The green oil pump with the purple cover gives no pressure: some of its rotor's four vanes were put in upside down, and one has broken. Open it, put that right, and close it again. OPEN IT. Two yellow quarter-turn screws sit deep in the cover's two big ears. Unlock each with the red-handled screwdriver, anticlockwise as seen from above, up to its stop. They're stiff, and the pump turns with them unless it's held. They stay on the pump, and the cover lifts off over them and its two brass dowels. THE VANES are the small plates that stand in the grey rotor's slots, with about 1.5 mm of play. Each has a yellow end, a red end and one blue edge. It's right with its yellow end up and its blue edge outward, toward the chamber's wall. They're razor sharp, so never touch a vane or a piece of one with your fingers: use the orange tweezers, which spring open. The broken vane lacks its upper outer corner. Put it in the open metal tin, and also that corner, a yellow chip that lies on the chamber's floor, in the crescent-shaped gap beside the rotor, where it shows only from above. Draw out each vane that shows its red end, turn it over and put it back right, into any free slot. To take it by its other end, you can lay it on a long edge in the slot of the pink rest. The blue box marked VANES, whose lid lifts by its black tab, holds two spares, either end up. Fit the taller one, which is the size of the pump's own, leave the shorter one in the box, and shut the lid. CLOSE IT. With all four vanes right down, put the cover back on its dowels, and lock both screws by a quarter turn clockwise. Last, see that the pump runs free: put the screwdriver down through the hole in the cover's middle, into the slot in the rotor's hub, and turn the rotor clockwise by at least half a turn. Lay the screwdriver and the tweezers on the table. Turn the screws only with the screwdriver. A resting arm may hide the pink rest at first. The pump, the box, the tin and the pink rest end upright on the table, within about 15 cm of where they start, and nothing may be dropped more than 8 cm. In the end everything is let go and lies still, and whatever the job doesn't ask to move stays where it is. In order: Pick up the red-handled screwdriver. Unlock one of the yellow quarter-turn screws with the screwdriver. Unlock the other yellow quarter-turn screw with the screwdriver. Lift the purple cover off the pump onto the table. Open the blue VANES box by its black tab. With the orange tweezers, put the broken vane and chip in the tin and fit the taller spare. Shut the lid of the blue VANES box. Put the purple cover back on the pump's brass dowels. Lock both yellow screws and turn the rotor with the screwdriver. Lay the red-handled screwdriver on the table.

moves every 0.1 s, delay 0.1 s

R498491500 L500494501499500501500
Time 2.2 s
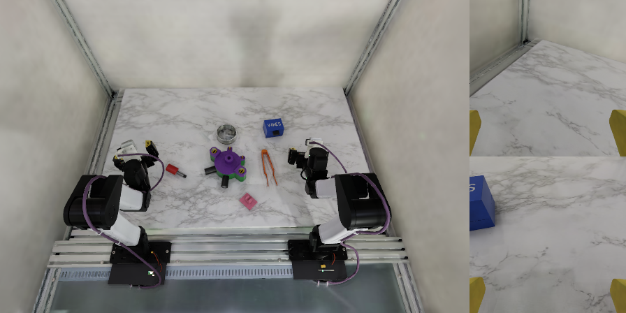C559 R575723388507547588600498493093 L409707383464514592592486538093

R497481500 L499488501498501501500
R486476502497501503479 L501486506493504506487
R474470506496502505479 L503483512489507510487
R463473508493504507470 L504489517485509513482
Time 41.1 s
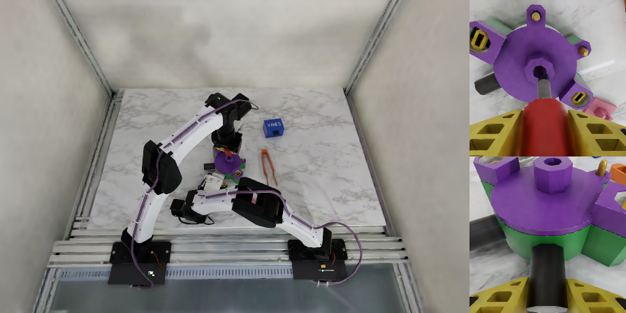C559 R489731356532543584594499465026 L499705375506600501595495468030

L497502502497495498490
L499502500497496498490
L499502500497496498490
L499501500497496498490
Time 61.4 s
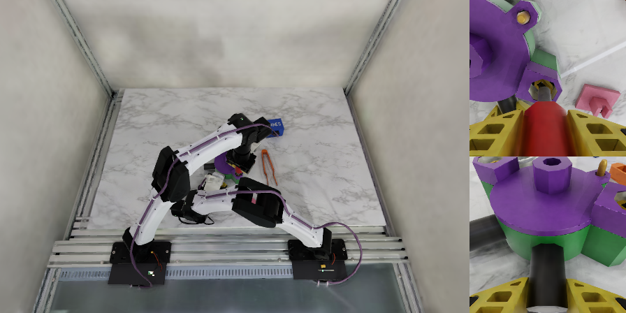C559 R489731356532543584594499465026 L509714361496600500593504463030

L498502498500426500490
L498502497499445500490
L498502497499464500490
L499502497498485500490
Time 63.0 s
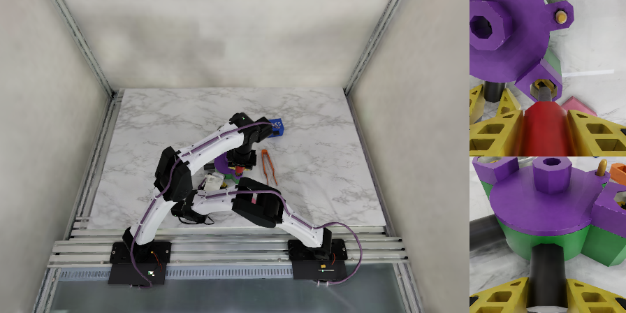C559 R489732356532544584594499465026 L509713361494600500599506489030

L500471497503501493490
L500471497503501493490
L499471497503501493490
L499471497503501493490
L499471498503501493490
L499472498503501493490
L499472497503501493490
L500474497502501494490
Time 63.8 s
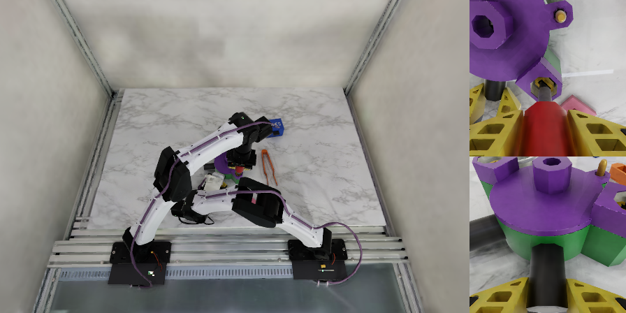C559 R489732356532544584594499465026 L508711361495600500599505489030

L501480499502501495490
L501490500501501497490
L502497501
L502499502
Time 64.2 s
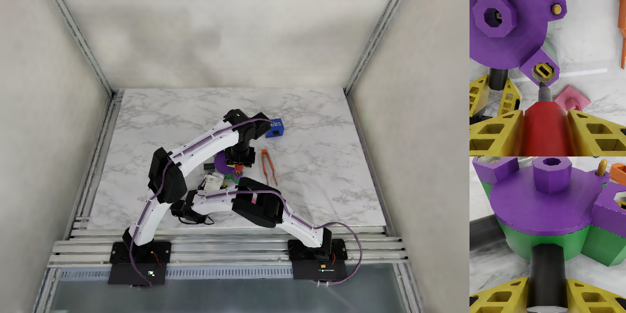C559 R489732356532544584594499465026 L508706360499600502599501488030

L502499502
L502499502
L502499502
L502499502
L502499502
L502499502
L502499502
L502499502
L501499502
hold
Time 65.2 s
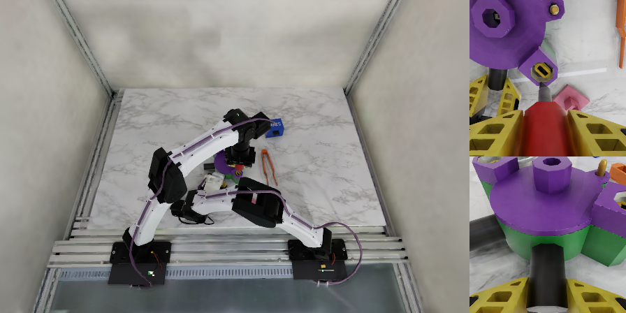C559 R489732356532544584594499465026 L509706360500600502599500488030

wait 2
L501501501501517500490
L501501501501535501490
L501501501502549502490
L501501501502556502490
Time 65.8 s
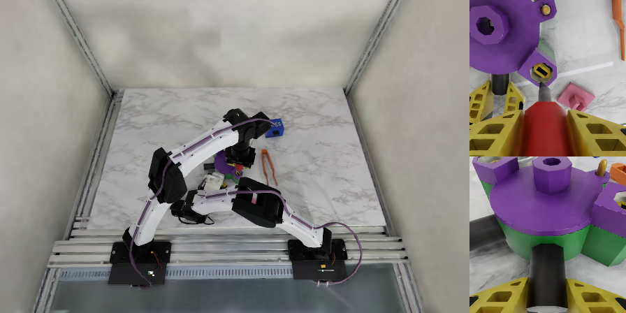C559 R489732356532544584594499465026 L509706360500600502594501465030

L501501501502560502490
L501501501502562502490
L501501500502564502490
L501501501502564502490
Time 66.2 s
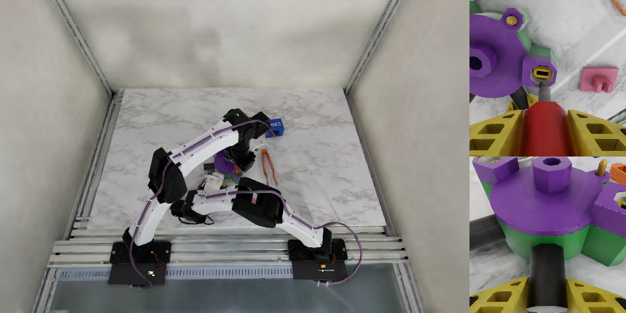C559 R489732356532544584594499465026 L509706360500600503559502420030

L497498506502548501490
L494495511503533500490
L487493524503523499490
L480491535504519498490
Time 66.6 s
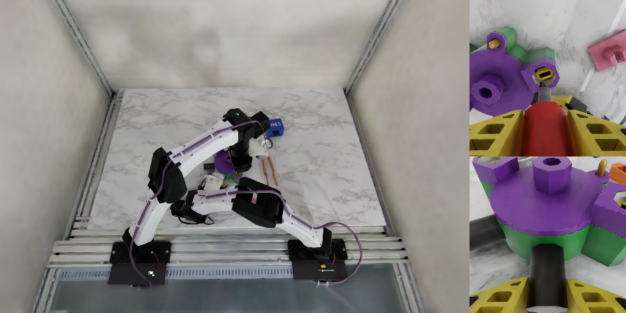C559 R489732356532544584594499465026 L507706361501600503522503403030

L478491537504516498490
L475497535503517499490
L475501533503519500490
L476502533503520501490
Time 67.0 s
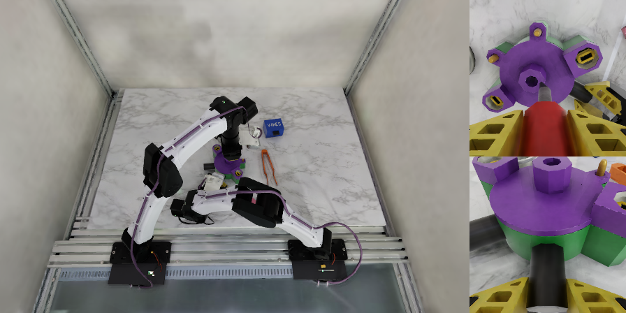C559 R489732356532544584594499465026 L499703373504600507509507401030

L476504533502519501490
L479506531501517501490
L481512525499515502490
L486519517497513504490
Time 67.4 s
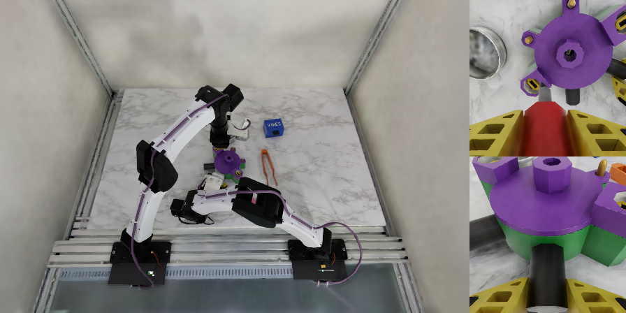C559 R489732356532544584594499465026 L491698383507599513494514401030

L489528511494510505490
L492531507493508505490
L492531505493506505490
L494527504493504504490
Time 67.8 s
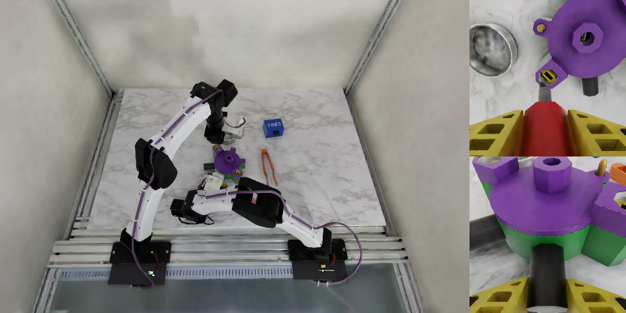C559 R489732356532544584594499465026 L489700387506599512485513402030

L494527503493502504490
L495529502492500504490
L494531501492499504490
L494531501492499504490
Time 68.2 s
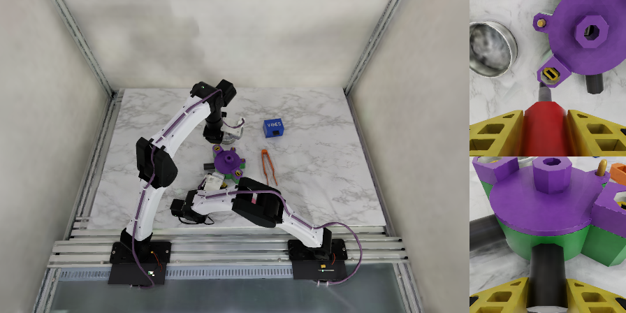C559 R489732356532544584594499465026 L488702388505599511484512402030

L494529501492499504490
L495529500492499504490
L496528499492499503490
L496525499493499503490
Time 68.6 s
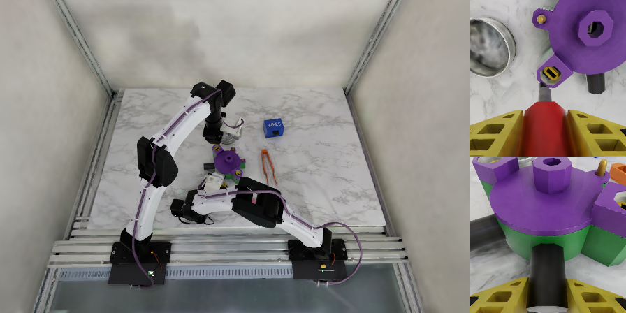C559 R489732356532544584594499465026 L487704388505599510484511402030

L496523499494499503490
L497523499494499503490
L497521498494499502490
L498517497495500502490
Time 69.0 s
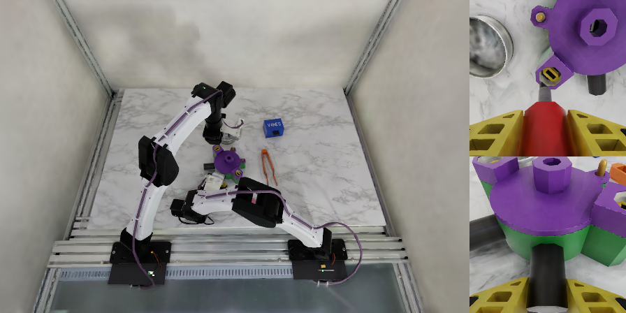C559 R489732356532544584594499465026 L486707388503600507484508402030

L499509497497500501490
L500502499
hold
hold
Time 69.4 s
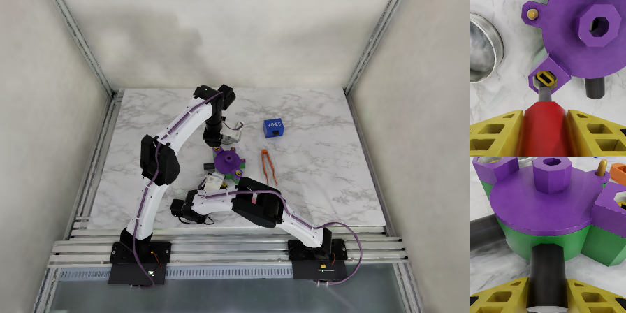C559 R489732356532544584594499465026 L486709388502600505485505401030

L501500500
L502500501
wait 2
L502499501
L502497501
L502497501
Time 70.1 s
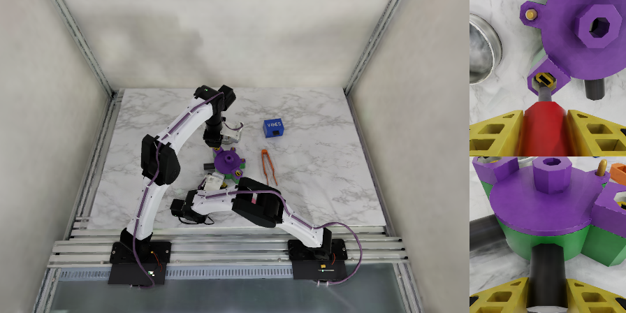C559 R489732356532544584594499465026 L486710388502600504485504401030

L502497501
L501498500
L500498499
hold
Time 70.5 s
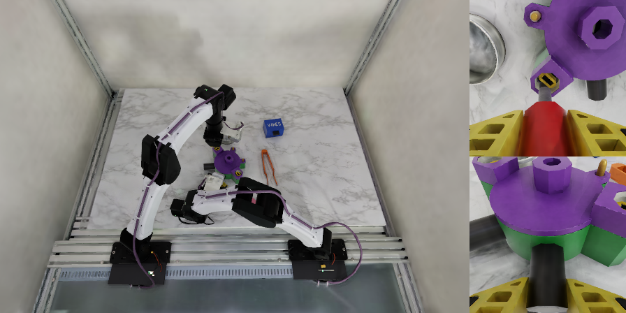C559 R489732356532544584594499465026 L486710388502600505485505401030

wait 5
L500500498
L500500498499500500490
hold
hold
L501503499
L501506500498500500490
L501506500
L501509500
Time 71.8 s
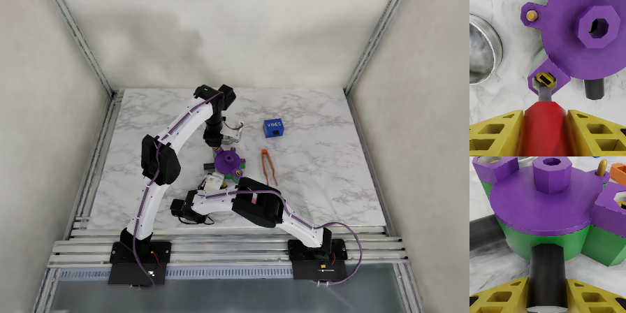C559 R489732356532543584594499465026 L486710388502600504485504401030

L501511500498500501490
L500510500
L500513500497500502490
L500514500497500502490
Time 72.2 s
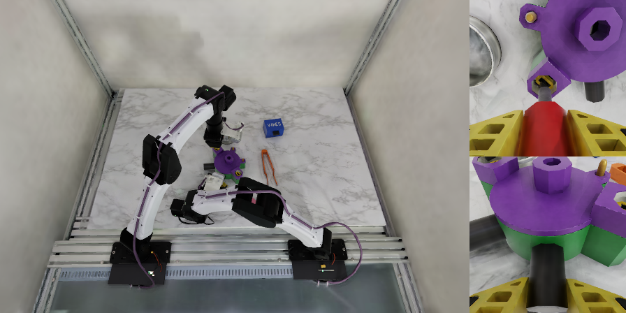C559 R489732356532543584594499465026 L486711388502600503485503401030

L500513500497500502490
L500508500
L500505499
L500504499
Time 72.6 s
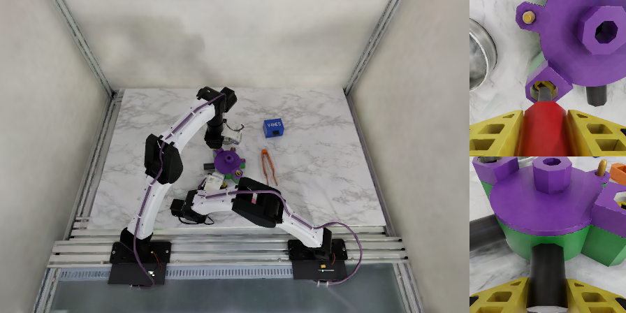C559 R489732356532544584594499465026 L486714388500600501485501401030

L500504499
L500504499
L500504499
L500504499
L500503499
L500503499
L500503499
L500503499
L500503499
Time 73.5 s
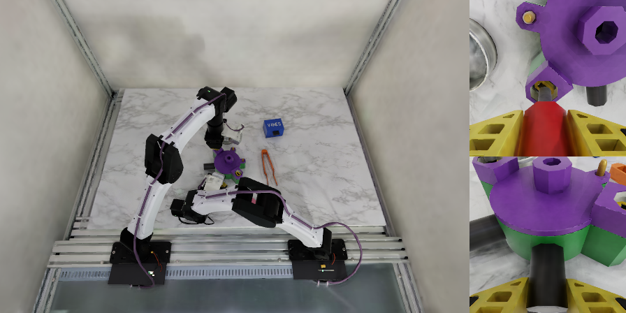C559 R489732356532543584594499465026 L486714388500600501485501401030

L499503499
L500503499
L500503499
L500503499
L499503499
L499503499
L500503499
L500504499
L500505499
L500505499
L500505499
L500505499499481500490
L500505499499462500490
L500505499498446500490
L500505499498438500490
L500505498498432500490
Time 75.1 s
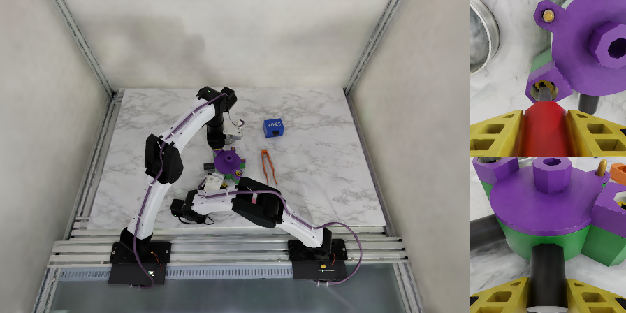C559 R489732356532543584594499465026 L487714388500600501521501402030

L500505498498429500490
L500505498498428500490
L499505498497427500490
L499505497497426500490
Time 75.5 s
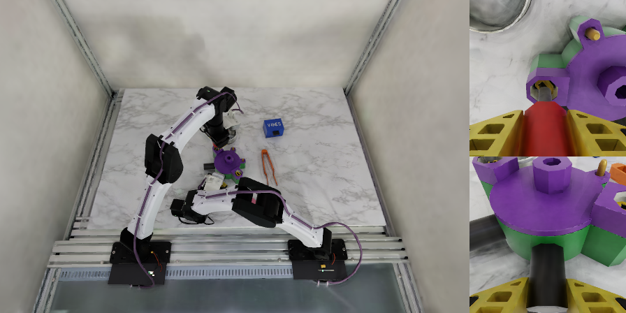C559 R489732356532543584594499465026 L487714389500600501574501433030

L499505497497426500490
L500505496497426500490
L500505496497426500490
L499505496497445500490
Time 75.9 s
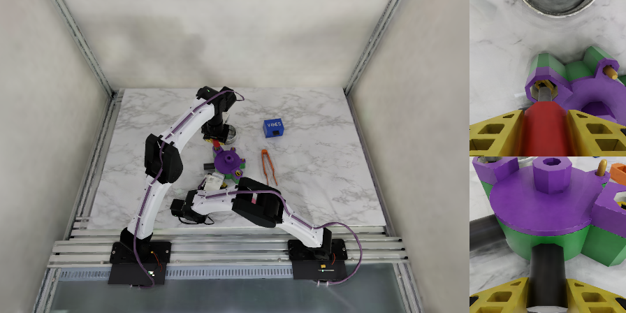C559 R489732356532543584594499465026 L487714390500600501600500493030

L499505497497464501490
L499505496498488501490
L500505496498502501490
L499505497498513501490
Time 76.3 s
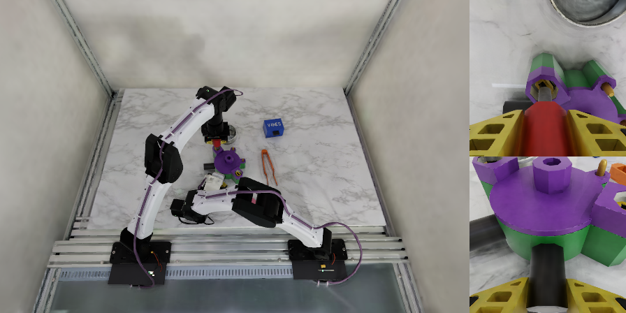C559 R489732356532543584594499465026 L487714390500600500600500505030

L499505496498522501490
L499505497498518501490
L499505497498512501490
L499499497500507500490
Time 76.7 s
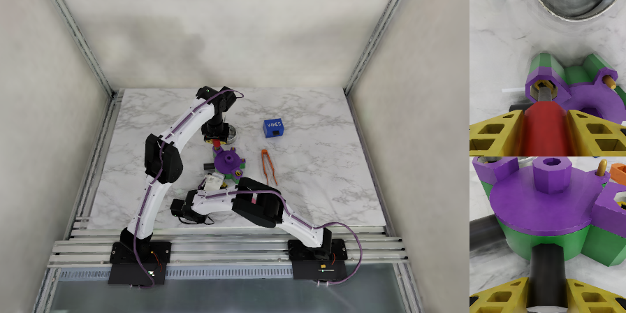C559 R489732356532543584594499465026 L487714390500600501600500490030

L499493497501504499490
L499489497502503499490
L499485497504502498490
L499483497504502497490
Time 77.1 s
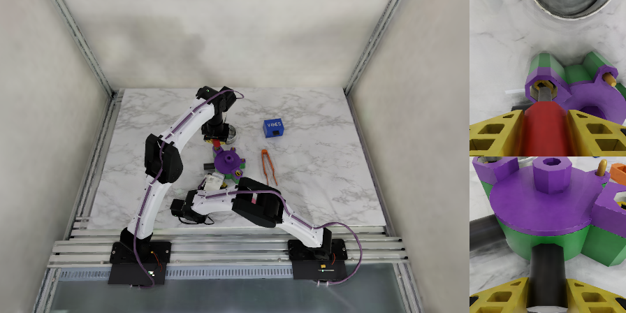C559 R489732356532543584594499465026 L487714390500600501599500488030

L499482497504502497490
L499479498504501497490
L499477498504501497490
L499475498504501497490
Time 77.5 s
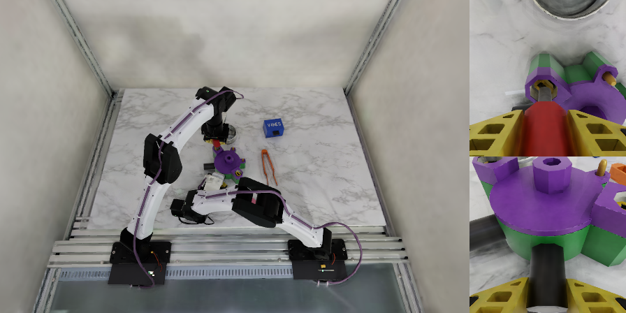C559 R489732356532543584594499465026 L487714390500600501599500487030

L499474497504501497490
L499474497504501497490
L499474497504501497490
L499474498504501497490
L499474498504501497490
L499474498504501497490
L499475498504501497490
L500478498504501498490
L500485502504500499490
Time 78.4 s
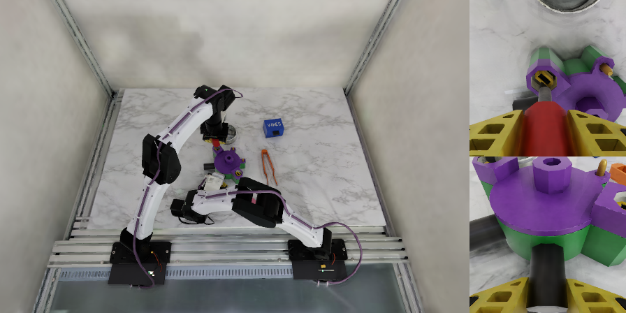C559 R489731356532543584594499465026 L486708388502600501599498487030

L501495506504500500490
L501504506
L501507506
L501506505
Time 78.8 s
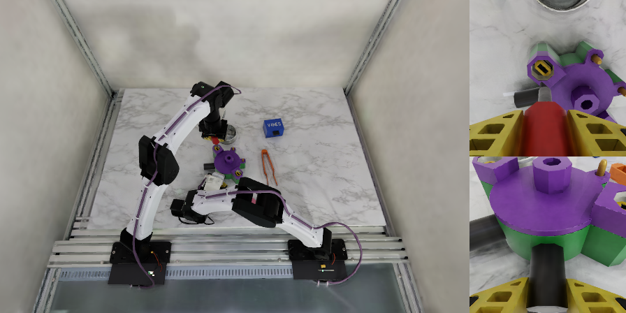C559 R489731356532543584594499465026 L486705388504600503599497487030

L501506505
L501506505
L501506505
L501506504
L501506503
L501506501
L500506500
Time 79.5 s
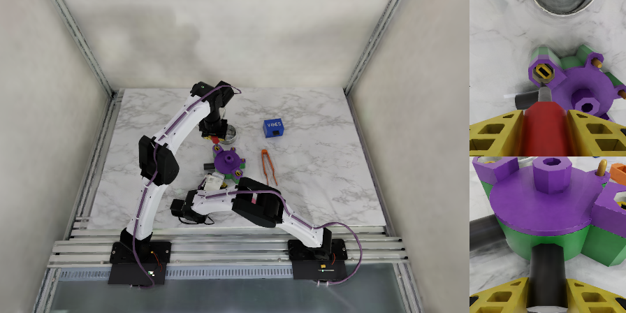C559 R489731356532543584594499465026 L486705389503600505599497487030

L500506500
L500506499
L500506499
L499505499
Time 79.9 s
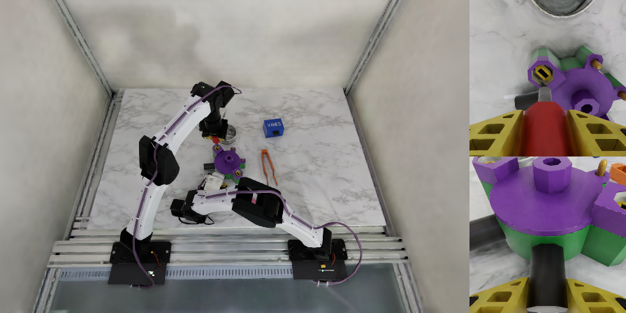C559 R489731356532543584594499465026 L487706389503600505599497486030

L499504499
hold
hold
hold
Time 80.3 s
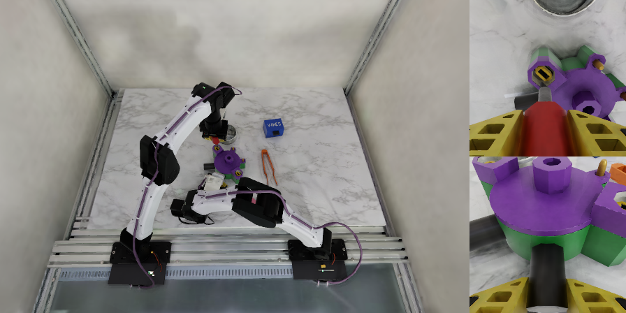C559 R489731356532543584594499465026 L486707389503600504599498486030

hold
L500490500503500498490
L500481500505500496490
L500467501508500494490
L501451502512500492490
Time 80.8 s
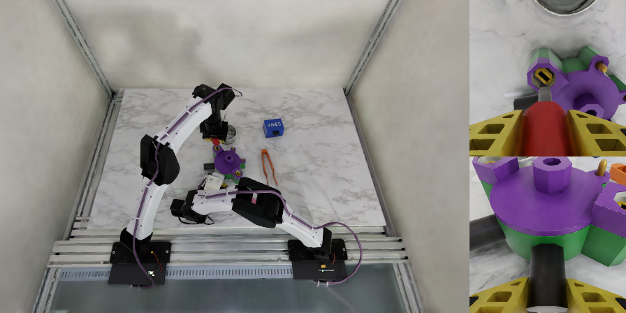C559 R489731356532543584594499465026 L487709389502600503599498486030

L497447501510506488490
L492449501508512485490
L488459499504518483490
L483471498499521483490
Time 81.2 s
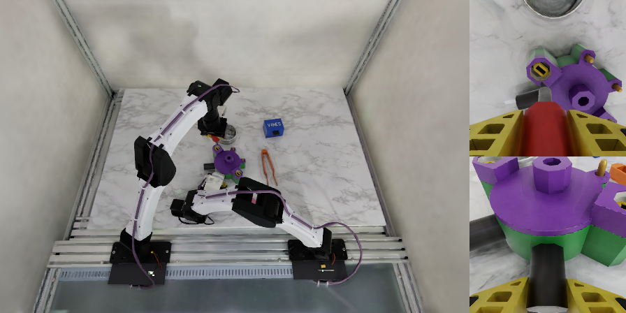C559 R489731356532543584594499465026 L485701388510599507597492477030

L483477498499523482490
L485478494499525481490
L488478489501526479490
L490474489504526476490
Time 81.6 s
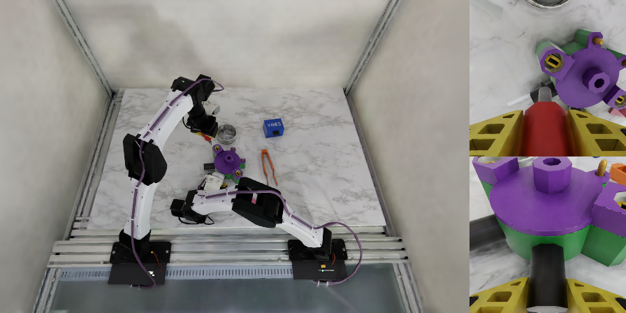C559 R489731356532543584594499465026 L478702388522598496589478460030

L491471489509524474490
L492470491514523473490
L493471492517522473490
L495471494520522472490
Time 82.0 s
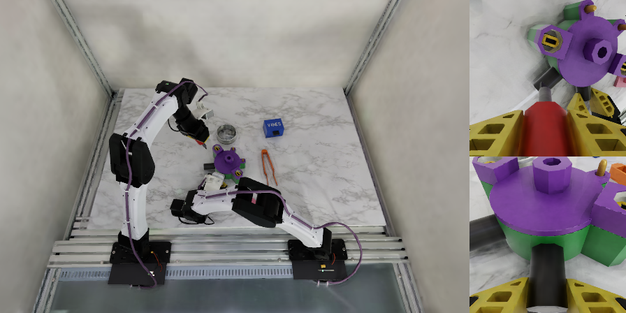C559 R489731356532543584594499465026 L472703384538592492574465443030

L496473495522521472490
L496474495523520472490
L496474494525519473490
L497474494526518473490
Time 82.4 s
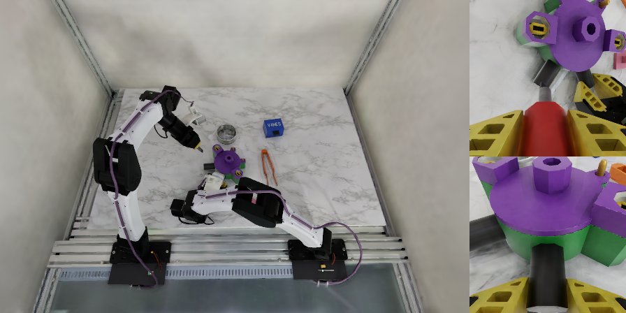C559 R489731356532543584594499465026 L467704380554584495556460427030

L497474493528517474490
L497474493529516474490
L496474493530515475490
L496473493531515476490
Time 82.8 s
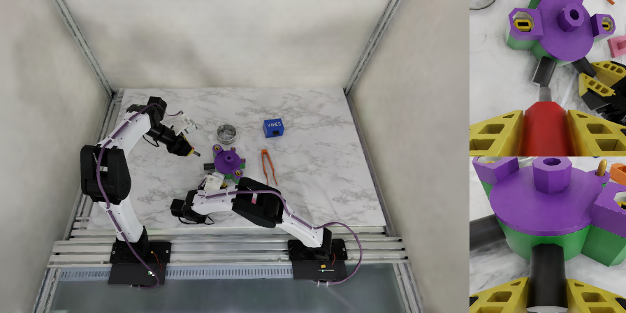C559 R489731356532543584594499465026 L463706375567574501538466414030

L500471497526511480490
L501471497525510482490
L502471497523508483490
L500473494522507484490
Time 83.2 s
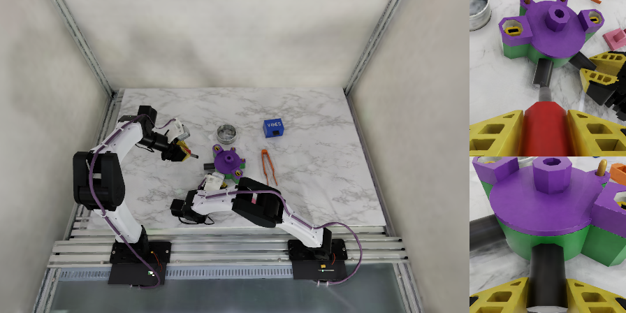C559 R489731356532543584594499465026 L461707373575565506526478406030

L499473496519506485490
L500473496518505486490
L500473497518505486490
L499474495517505486490
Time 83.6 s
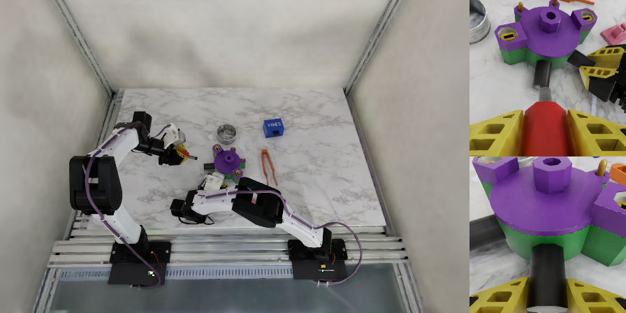C559 R489731356532543584594499465026 L460707371580560509521487403030

L499474495517504486490
L501474497514503488490
L502473499511502490490
L504471501509502491490
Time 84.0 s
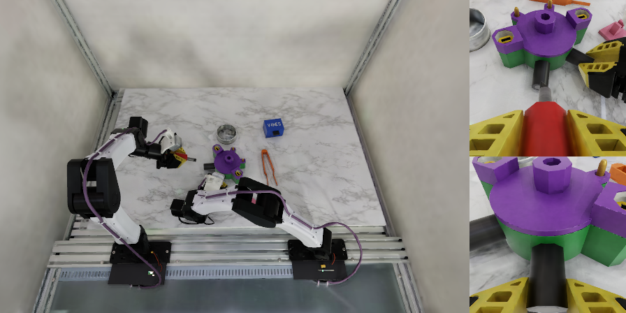C559 R489731356532543584594499465026 L459708369582556511518494402030

L503472501508501491490
L503472501507501491490
L503473501507500491490
L503476500506500492490
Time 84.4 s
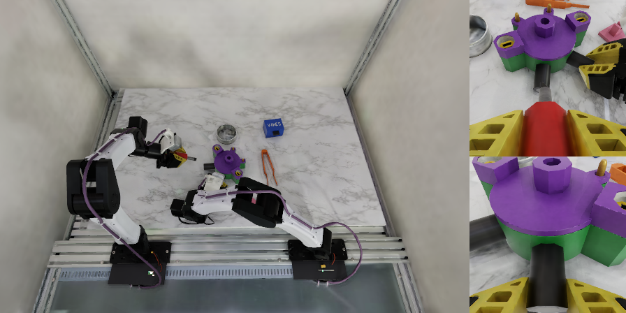C559 R489731356532543584594499465026 L459705369583554513517497402030

L503482500504500494490
L502490500501501495490
L501497500
hold
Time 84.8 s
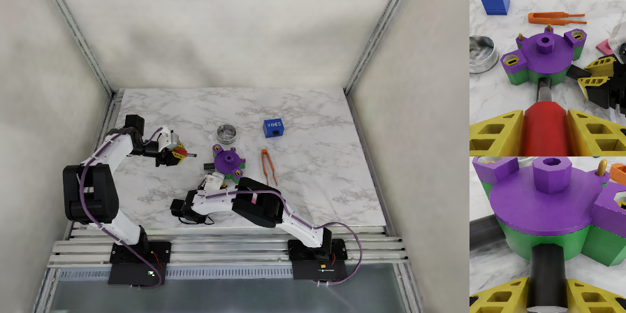C559 R489731356532543584594499465026 L460700369586548515517500401030

hold
L500502501
L500502501
L500502501
L500503501
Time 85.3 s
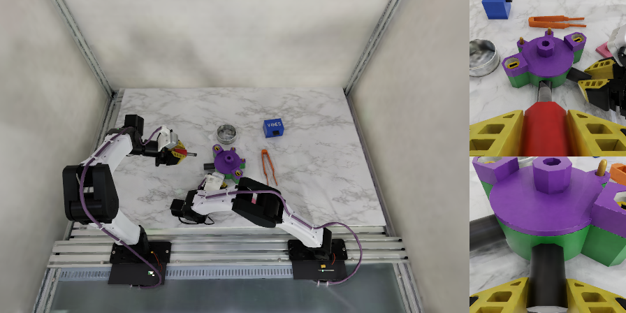C559 R489731356532543584594499465026 L460699370587547515516501401030

L500504500
L500504499
L500503499
L500502499
